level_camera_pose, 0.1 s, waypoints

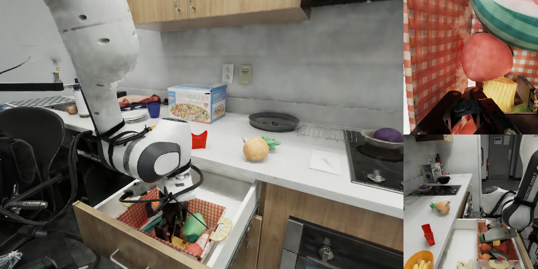R -87 490 446, -6 99 -13, 39 14 91, 48. Camera 551, 0 36 93, 100 1 0
R478622361494599487539514591048

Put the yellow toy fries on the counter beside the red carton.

R478623361494599487539514591007
